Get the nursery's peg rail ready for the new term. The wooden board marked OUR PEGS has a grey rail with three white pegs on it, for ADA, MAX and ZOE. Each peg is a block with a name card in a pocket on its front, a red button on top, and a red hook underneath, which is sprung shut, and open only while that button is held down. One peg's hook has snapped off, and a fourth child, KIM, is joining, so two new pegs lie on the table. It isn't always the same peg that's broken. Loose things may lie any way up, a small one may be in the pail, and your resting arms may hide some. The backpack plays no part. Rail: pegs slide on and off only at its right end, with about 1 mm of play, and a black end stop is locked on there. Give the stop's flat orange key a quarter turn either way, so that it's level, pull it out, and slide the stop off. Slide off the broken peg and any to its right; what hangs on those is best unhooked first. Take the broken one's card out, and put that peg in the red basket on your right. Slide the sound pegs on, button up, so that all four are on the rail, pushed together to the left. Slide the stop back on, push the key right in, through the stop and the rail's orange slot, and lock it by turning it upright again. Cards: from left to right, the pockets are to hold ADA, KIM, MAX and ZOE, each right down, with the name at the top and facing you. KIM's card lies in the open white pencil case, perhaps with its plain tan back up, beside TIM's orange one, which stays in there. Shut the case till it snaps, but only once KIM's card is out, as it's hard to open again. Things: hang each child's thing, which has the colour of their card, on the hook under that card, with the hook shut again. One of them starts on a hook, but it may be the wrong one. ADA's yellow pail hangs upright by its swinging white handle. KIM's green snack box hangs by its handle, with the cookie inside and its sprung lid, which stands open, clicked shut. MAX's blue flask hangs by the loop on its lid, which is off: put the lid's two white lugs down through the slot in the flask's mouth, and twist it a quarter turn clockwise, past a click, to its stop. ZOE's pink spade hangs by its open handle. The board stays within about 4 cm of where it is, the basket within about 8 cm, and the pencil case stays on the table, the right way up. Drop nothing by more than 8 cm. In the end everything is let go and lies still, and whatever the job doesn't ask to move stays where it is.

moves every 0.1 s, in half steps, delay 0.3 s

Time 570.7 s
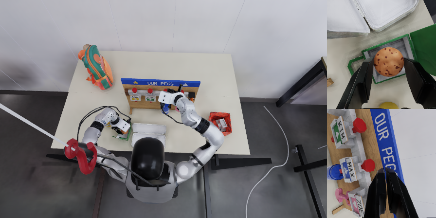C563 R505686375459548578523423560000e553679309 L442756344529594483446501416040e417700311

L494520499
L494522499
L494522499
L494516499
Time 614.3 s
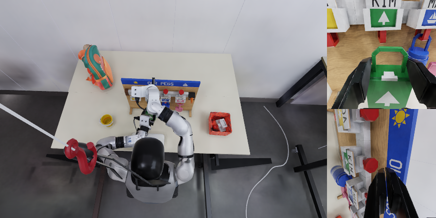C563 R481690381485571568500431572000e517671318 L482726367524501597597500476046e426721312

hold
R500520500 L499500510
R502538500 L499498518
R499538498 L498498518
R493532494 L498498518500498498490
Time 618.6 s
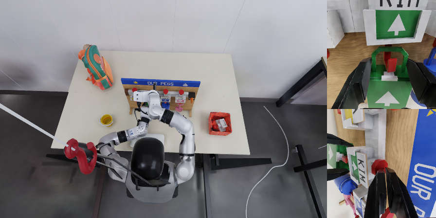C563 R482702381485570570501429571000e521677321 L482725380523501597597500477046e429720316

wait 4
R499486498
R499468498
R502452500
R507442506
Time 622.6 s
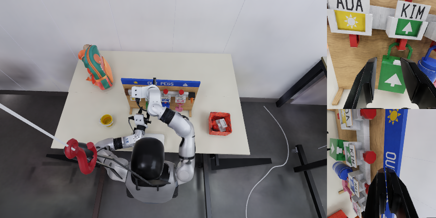C563 R483685377486571569500430572000e519667315 L471723368510496599598484489031e423723308

L438500474505474464500
L441506473505474464500e504540453
L441512473505474462500e507544448
L438510474507472463500
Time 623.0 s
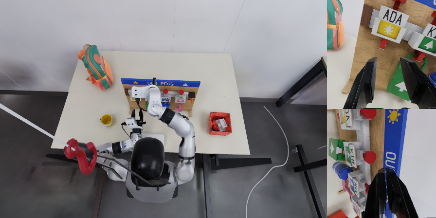C563 R483685377486571569500430572000e519667315 L460722364492493599593463504031e422727303

L438510476509474465500
L438518474506474467500
L439522472504474466500e516534446
L441524473505474464500e523536442
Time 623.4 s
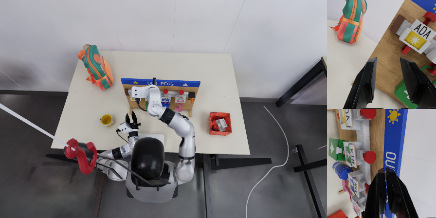C563 R483685377486571569500430572000e519667315 L450724359474493596580443517031e423733294

L438522474504474466500
L440522475506474467500
L441532473504476466500
L441544471503476464500e525520457
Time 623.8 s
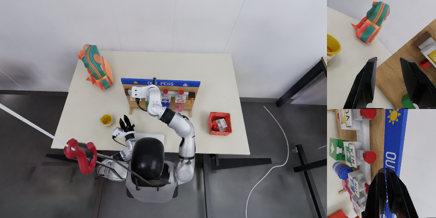C563 R483685377486571569500430572000e519667315 L439728355457498590562427528031e426738287

L441552473503476466500e525518457
L445556474503476466500
L452548478503480472500
L464546480500484475500
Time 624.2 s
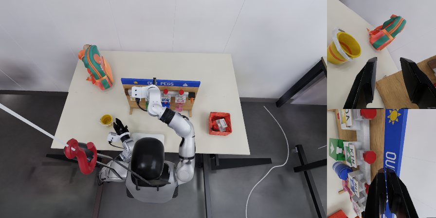C563 R483685377486571569500430572000e519667315 L430733351445504584543416533031e429740282

L473542483499488481500
L481538485498492483500
L485534486497494487500
L490530489497496489500
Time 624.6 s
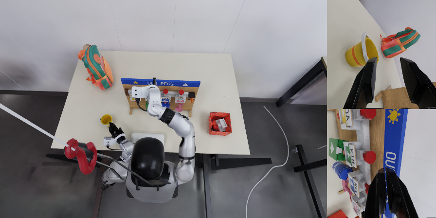C563 R483685377486571569500430572000e519667315 L421741347435512575523409534031e431742279

L492526490496498491500
L494526490496498491500
L494524490496498493500
L494524490496498493500
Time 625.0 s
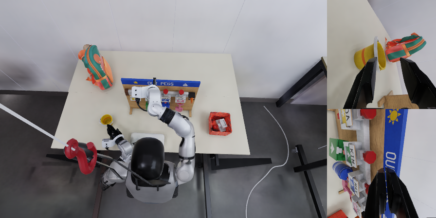C563 R483685377486571569500430572000e519667315 L418744346433516572515407534031e432742278

L498522491498498493500
L500518492
L503514495
L505510497496504499500
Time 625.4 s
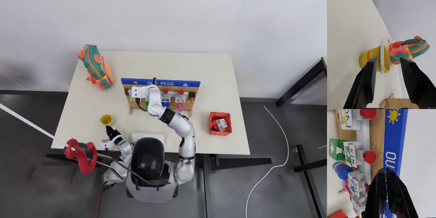C563 R483685377486571569500430572000e519667315 L416746345432518571511407534031e432742278

L507510496494504500500
L507510496496504501500e505502489
L509510496496504499500
L506504500
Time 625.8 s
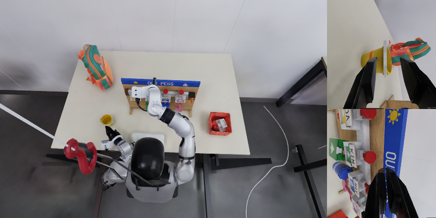C563 R483685377486571569500430572000e519667315 L416747345431518570510406534031e432742278

hold
L502504499
hold
hold
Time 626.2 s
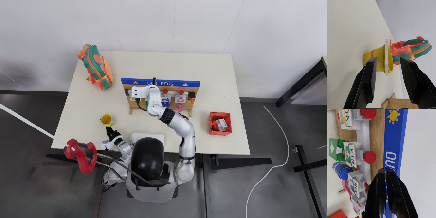C563 R483685377486571569500430572000e519667315 L416748345432519571510407535031e432743277

hold
hold
L487502511504502499500
L476504521507504498500
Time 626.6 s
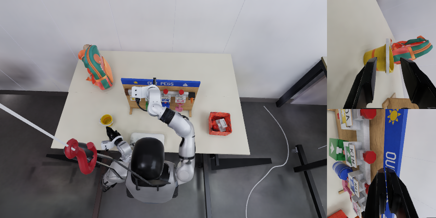C563 R483685377486571569500430572000e519667315 L416748344432520571510407536031e432742277

L469508523509504498500
L473510518507502496500
L478510515e502502499
L482504514e509504498
L480498515
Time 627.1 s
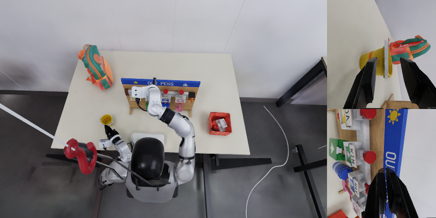C563 R483685377486571569500430572000e519667315 L413749348434517574511406531031e429741278

L480498514
L480498514
L480498514
L485496511
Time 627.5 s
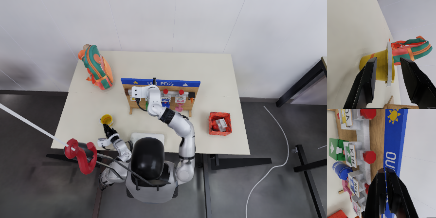C563 R483685377486571569500430572000e519667315 L411750350435518574509405531031e429741279

L490496506
L493494502
L493492502501498502469
L493492502501498502469
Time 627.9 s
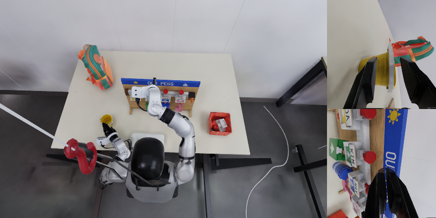C563 R483685377486571569500430572000e519667315 L409751352435518574509405531031e429741280

L493492502501498502483
L494498499500498500495
L496498499500498500495
L498500500500500500495
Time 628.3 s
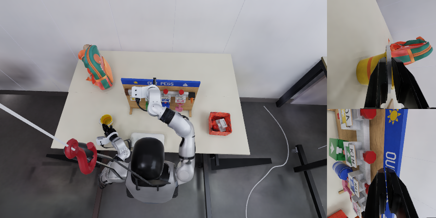C563 R483685377486571569500430572000e519667315 L409750352435517574509405530006e429741280

hold
hold
hold
hold
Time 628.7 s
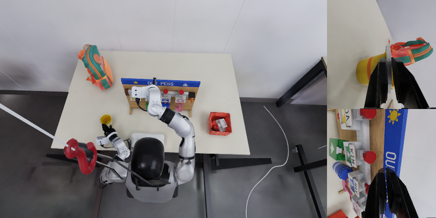C563 R483685377486571569500430572000e519667315 L408750352435517574509405530006e429741280

L500492502486500507495
L501486504470500511495
L507482506461500515495
L510480509459502514495
L510482509459500516495
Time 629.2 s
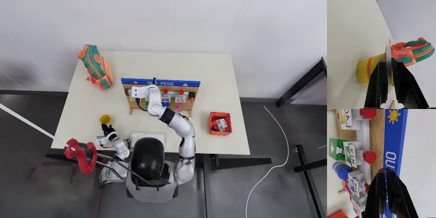C563 R483685377486571569500430572000e519667315 L408750352434520572510407535006e427740281

L508482510459500516495
L508484510459500516495
L506486510457502516495
L507488512457502516495e501494527
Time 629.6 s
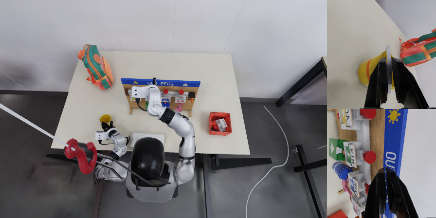C563 R483685377486571569500430572000e519667315 L409746354431533565519422560006e423735287

L507490512457500514495e539528516
L505492512455498513495
L502492509452498517495
L494490509451498521495
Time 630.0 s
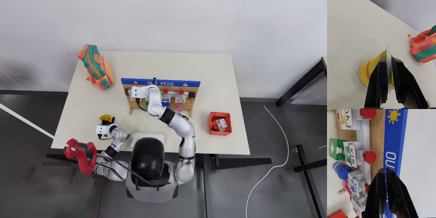C563 R483685377486571569500430572000e519667315 L410744355429540558526438574006e423734291

L496494509452498519495
L493494511453498521495
L498494510454500519495
L503496513454502519495
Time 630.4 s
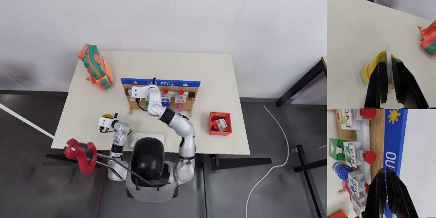C563 R483685377486571569500430572000e519667315 L411742358426548546529461587006e437741296

L508496517454502517495
L507496512470502513495
L509498506486502507495
L509496506498504501514
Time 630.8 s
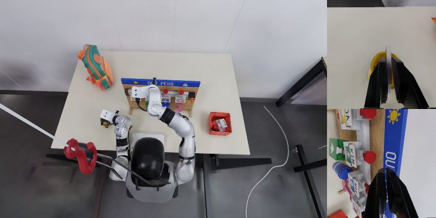C563 R483685377486571569500430572000e519667315 L411742360420551530531493595006e447739305

L512494509500506500512
L514494510502506500509
L515492512502506500500
L514492512
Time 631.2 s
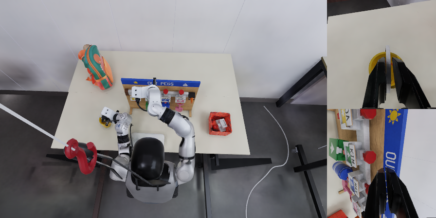C563 R483685377486571569500430572000e519667315 L410742360418551526530501595016e449738308

L508492508
L517490498
L526486494
L523482489
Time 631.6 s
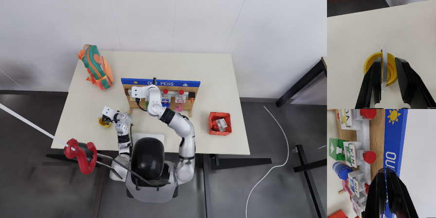C563 R483685377486571569500430572000e519667315 L411741361418551528532500595017e450737308

L507484489
L506488491
L508488492
L510488492e534494503
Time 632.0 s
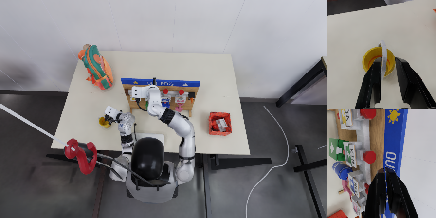C563 R483685377486571569500430572000e519667315 L416739360419551529533499594017e455737309

L510488492e534494503
L509490490
L506490491
L507492496
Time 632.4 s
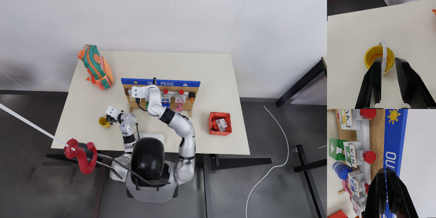C563 R483685377486571569500430572000e519667315 L419738359419552529533499594017e458736309

L504494499e518494501
L502494500e516494502
hold
L497498497
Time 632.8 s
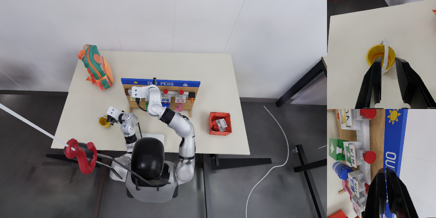C563 R483685377486571569500430572000e519667315 L419737358419551528532499595017e461736309

hold
hold
hold
hold
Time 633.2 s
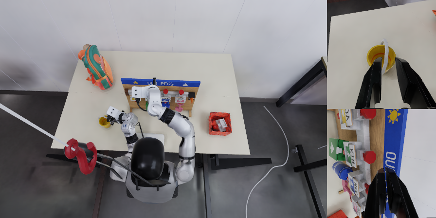C563 R483685377486571569500430572000e519667315 L419737358419551528532500595017e463735309

hold
hold
hold
L474490512507508504540
